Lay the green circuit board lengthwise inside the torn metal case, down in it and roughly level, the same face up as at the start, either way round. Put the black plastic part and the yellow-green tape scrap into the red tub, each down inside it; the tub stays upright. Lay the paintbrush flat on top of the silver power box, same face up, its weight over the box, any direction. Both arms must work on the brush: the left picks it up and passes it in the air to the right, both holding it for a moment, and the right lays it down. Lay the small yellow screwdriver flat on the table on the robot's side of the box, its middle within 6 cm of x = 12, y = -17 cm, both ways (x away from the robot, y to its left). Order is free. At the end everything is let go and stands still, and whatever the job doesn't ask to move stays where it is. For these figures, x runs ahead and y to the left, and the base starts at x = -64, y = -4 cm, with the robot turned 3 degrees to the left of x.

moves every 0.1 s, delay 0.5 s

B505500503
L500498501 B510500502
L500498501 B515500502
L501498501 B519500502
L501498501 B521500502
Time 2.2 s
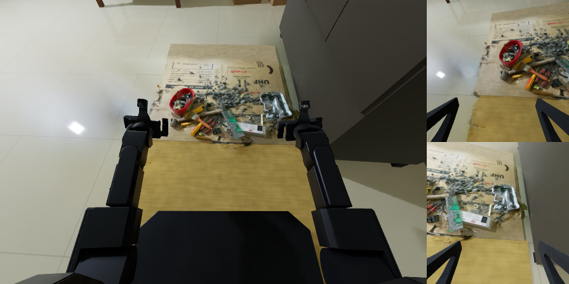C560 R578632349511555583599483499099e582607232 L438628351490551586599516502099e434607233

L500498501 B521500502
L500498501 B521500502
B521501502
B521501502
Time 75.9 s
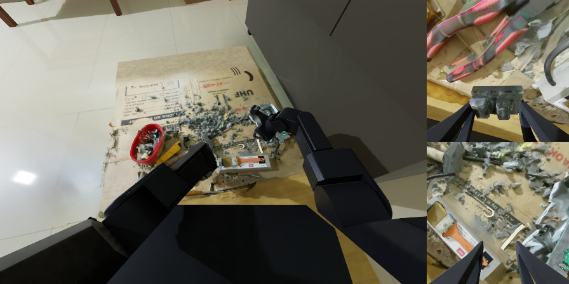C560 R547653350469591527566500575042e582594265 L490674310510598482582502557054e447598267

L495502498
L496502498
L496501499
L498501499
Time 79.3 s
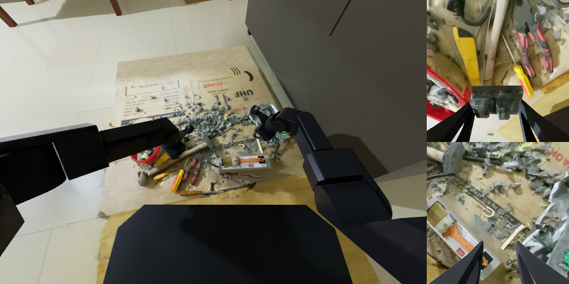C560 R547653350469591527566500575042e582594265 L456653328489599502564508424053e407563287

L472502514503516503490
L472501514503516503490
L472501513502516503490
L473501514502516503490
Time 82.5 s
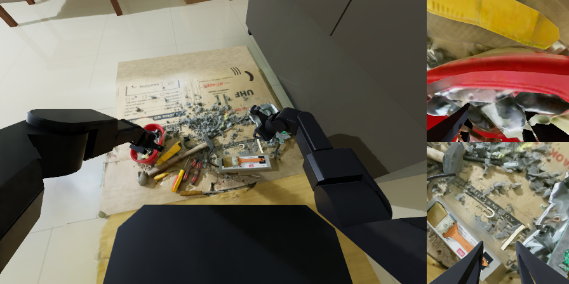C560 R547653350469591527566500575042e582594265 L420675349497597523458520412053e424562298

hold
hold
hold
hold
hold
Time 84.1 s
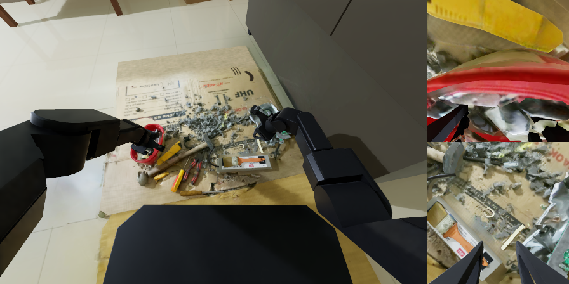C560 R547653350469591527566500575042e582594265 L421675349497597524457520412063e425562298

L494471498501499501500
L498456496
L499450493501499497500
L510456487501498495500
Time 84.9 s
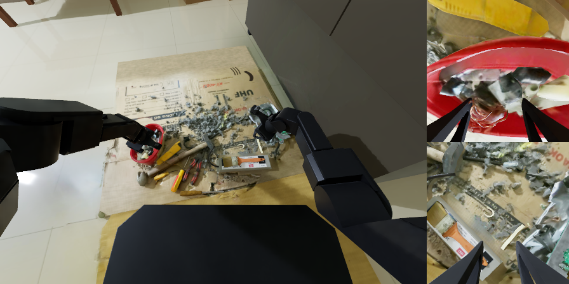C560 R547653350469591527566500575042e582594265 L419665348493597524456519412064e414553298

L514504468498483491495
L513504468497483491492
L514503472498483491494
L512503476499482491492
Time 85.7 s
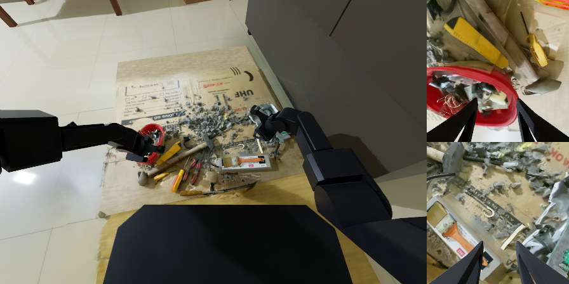C560 R547653350469591527566500575042e582594265 L429658328502598519491519402048e396548287

L502502494500489494495
L500504499500488495495
L497504502501489496500
L497506499500491497500
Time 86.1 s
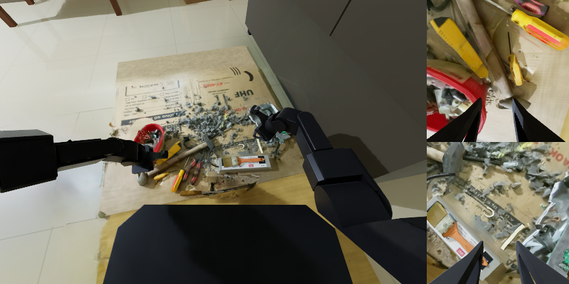C560 R547653350469591527566500575042e582594265 L433662317508598517516515403038e392553280

L497504504500492497500
L497502508501493497500
L495503509501493498500
L499504507500494498500
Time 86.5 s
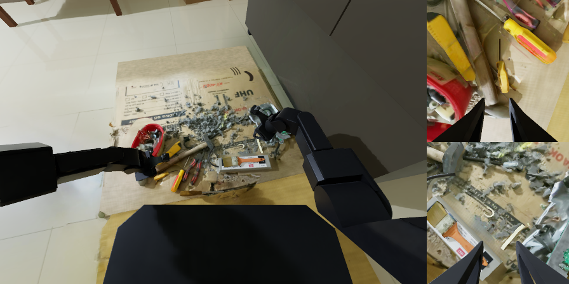C560 R547653350469591527566500575042e582594265 L436665312512598516530512405031e391557276

L501505507500494497500
L503501508501495497500
L501499508502497499500
L501497508
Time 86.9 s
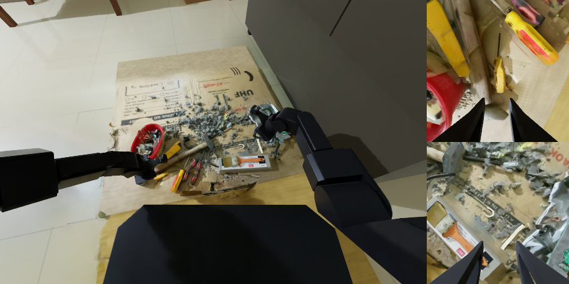C560 R547653350469591527566500575042e582594265 L434668311513598516538510408031e391559274

L502496507
L502496507
L502496507
L501497505
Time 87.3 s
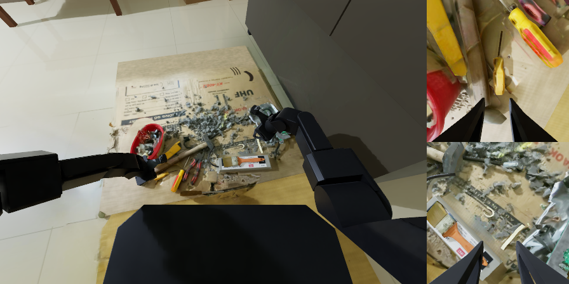C560 R547653350469591527566500575042e582594265 L434670311513598516543508410031e392561274

L501499503
L501499502
hold
hold
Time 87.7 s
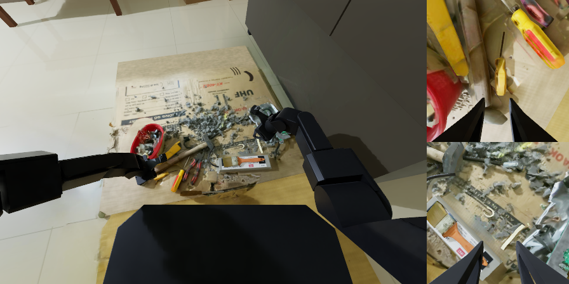C560 R547653350469591527566500575042e582594265 L434670312514598517544509410031e392561273

hold
L502506501502500501500
L505512500505500502500
L507512496503501502500
L506514492
L501512497501500501500
L500513498502500502500
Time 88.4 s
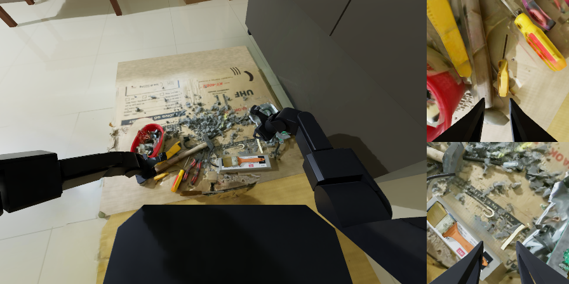C560 R547653350469591527566500575042e582594265 L434669313514597518545510411031e392561273

L501513494
L501510495
L500510496
L499511495
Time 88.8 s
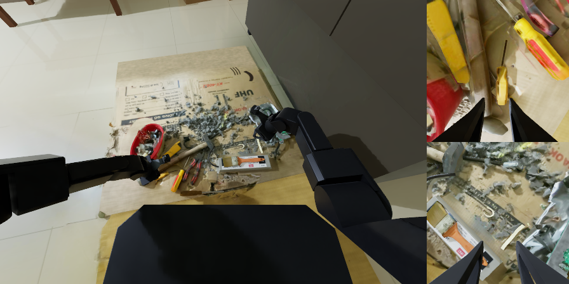C560 R547653350469591527566500575042e582594265 L436673314513597522545515412031e394564273

L500513494
L499510495
L499506496
L498504496
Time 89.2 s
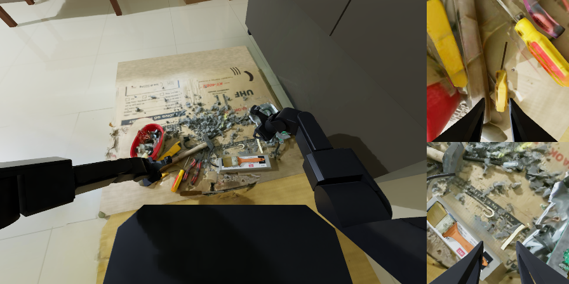C560 R547653350469591527566500575042e582594265 L437675314512596524545516412031e396566273

L498504496
L498504496
L498504496
L498504496
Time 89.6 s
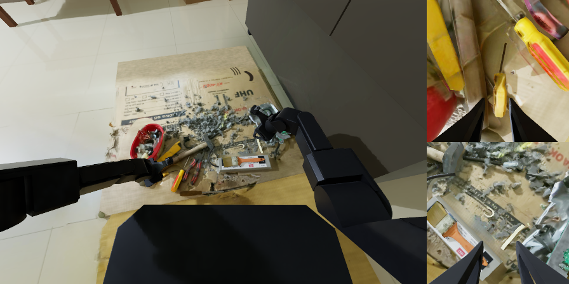C560 R547653350469591527566500575042e582594265 L438677313512596524545516412031e397568273

L499504496
L499504496
L500502497
L500501499
L501501499
hold
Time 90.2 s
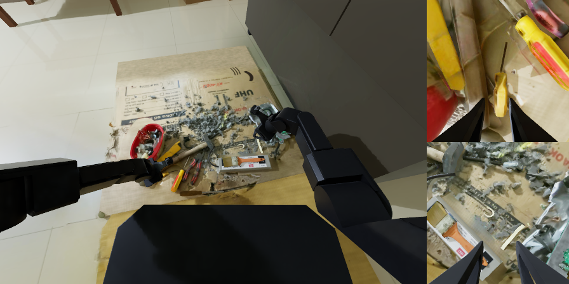C560 R547653350469591527566500575042e582594265 L437678313512596524545517412031e397568273

L502504499501501501500
L503507499
L504509497
L502509498
L499508500
L499508500
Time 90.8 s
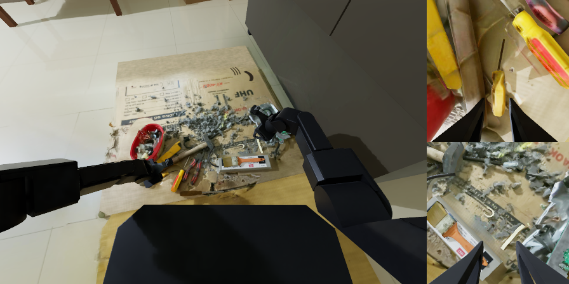C560 R547653350469591527566500575042e582594265 L437678313511596524544517412031e397568273

L500508500
L500508500
L499506499
L499504499
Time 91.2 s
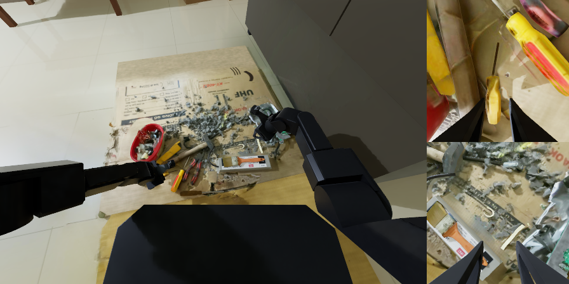C560 R547653350469591527566500575042e582594265 L439681312511596524544517412031e399570274

L498502500500500501478
L499501500500500500478
L500501500500500500489
L499501500500499500490
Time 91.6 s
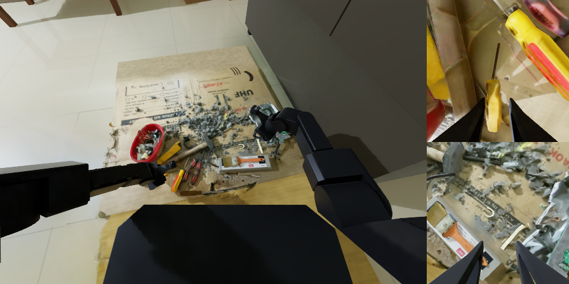C560 R547653350469591527566500575042e582594265 L439683312511596525544518412031e401572274

L499501500500500500490
L497498503
L493496507501499501490
L493488508
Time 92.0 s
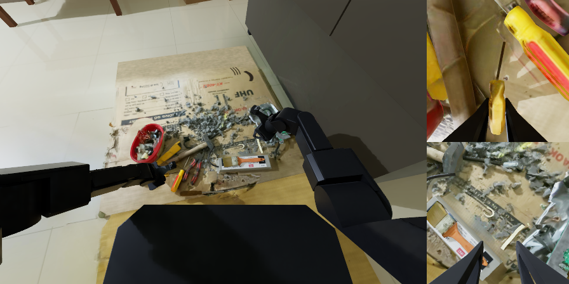C560 R547653350469591527566500575042e582594265 L439684312511596525543518412020e401572274

L493481507
L497468507
L493458509
L499458504
L508463501501500497490
L511476501501500496490
L505484508502499497490
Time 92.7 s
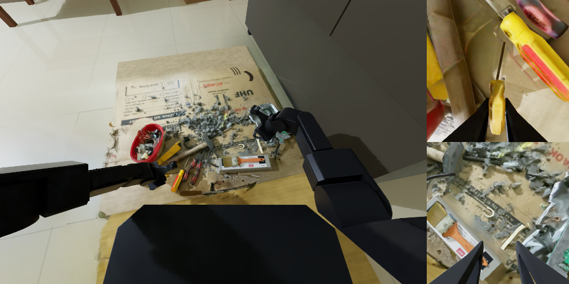C560 R547653350469591527566500575042e582594265 L440681311510597524542517411020e400571274

L497490511
L494491511
L494491511503498500490
L494491511503498500490
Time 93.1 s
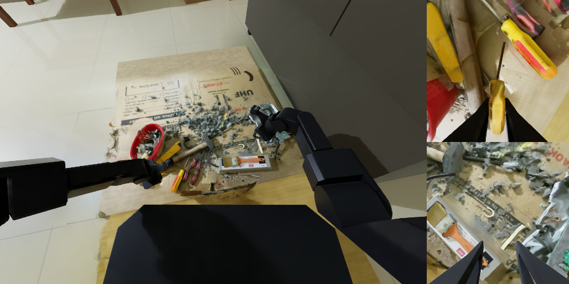C560 R547653350469591527566500575042e582594265 L440671309510597522542516411020e393564272

L496493508
L499496505
L500499502
hold
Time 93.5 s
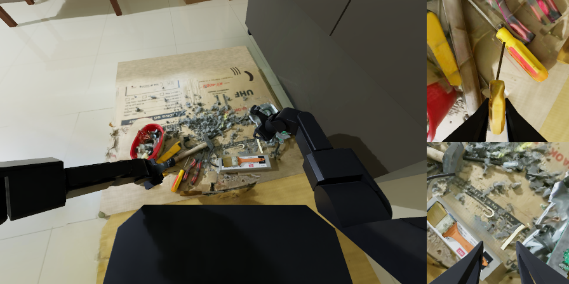C560 R547653350469591527566500575042e582594265 L441669309511597522542516411020e393564272

hold
L514500502500502500490
L529500503500503500490
L544499503500505498490
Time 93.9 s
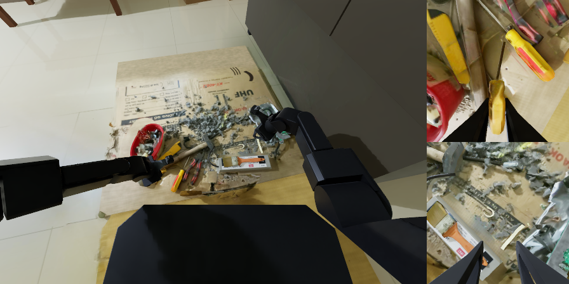C560 R547653350469591527566500575042e582594265 L440667311511596524543518411020e392562272

L556500502500507497490
L556501502500507497490
L536502500500504498490
L532502499500504499490
L536503499499505500490
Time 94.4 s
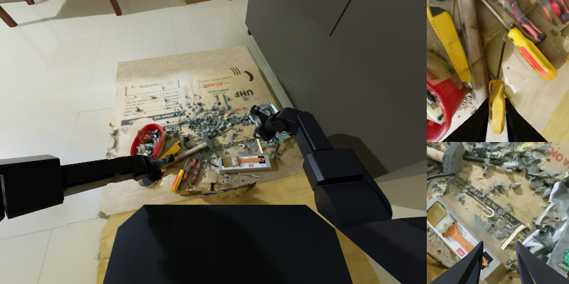C560 R547653350469591527566500575042e582594265 L442667312508597524543518411020e393563273

L549502500499506499490
L539502500500505499490
L532504498500505500490
L532506498499505501490
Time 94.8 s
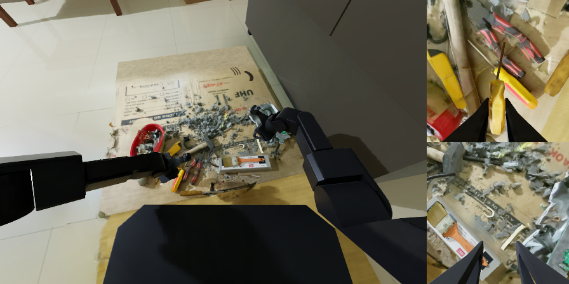C560 R547653350469591527566500575042e582594265 L457666313512596524538518409020e400567277

L541506499499506501490
L536505497499505500490
L532505496500505500490
L530507496499505501490
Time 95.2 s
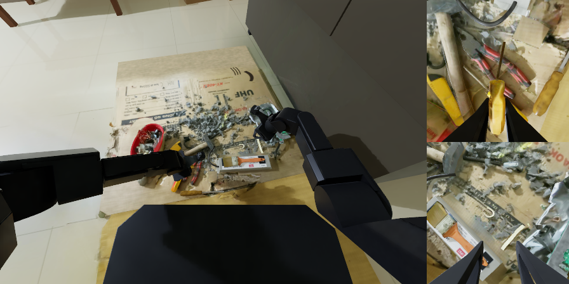C560 R547653350469591527566500575042e582594265 L470665314514596523534517408020e407571281

L539507498499506501490
L535505497499505500490
L532506494499505501490
L530510492499505502490
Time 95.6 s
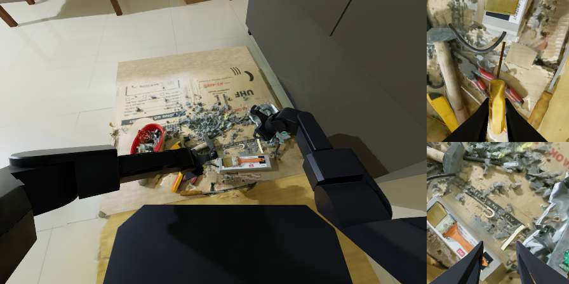C560 R547653350469591527566500575042e582594265 L482664315516596523531517406020e415573284

L539511492500506501490
L534507492500505500490
L531509490499505501490
L530512489499505502490
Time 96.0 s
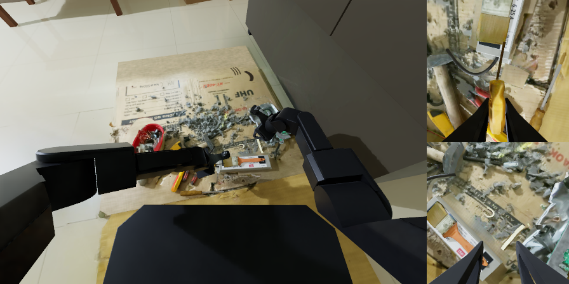C560 R547653350469591527566500575042e582594265 L493664316517596522527517405020e423576287

L538514488499505502490
L533509488499505500490
L530509489499505501490
L530512489500505502490
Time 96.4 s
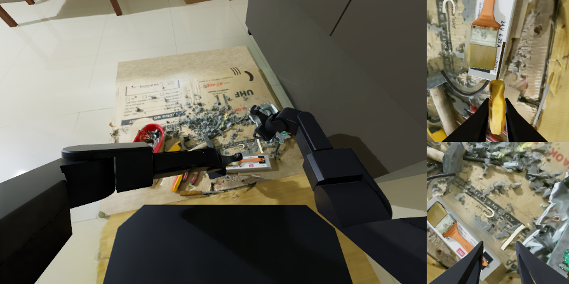C560 R547653350469591527566500575042e582594265 L505665315518596521522517404020e432578289

L536514488500506502490
L533509485499505501490
L527518486499505501490
L524528488499506502490
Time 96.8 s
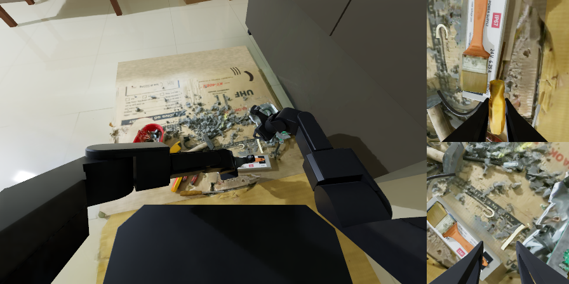C560 R547653350469591527566500575042e582594265 L516666314519596520519517403020e442580290

L516526489499505503490
L514524488500504502490
L504529492500504502490
L499530491499503503490
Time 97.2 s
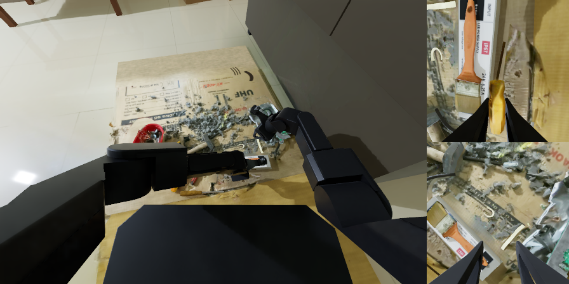C560 R547653350469591527566500575042e582594265 L527668313520596520514517403020e452581291

L500523491499502503490
L502515492
L504512492
L505509491
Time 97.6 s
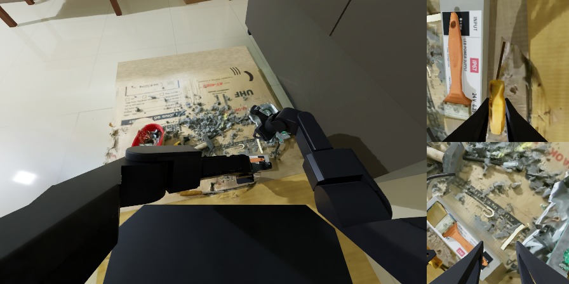C560 R547653350469591527566500575042e582594265 L533675312521596519510517402020e461582289

L506507490
L506505490500502501519e505506494
L506505490500502500519e504506494
L508504488498501499515
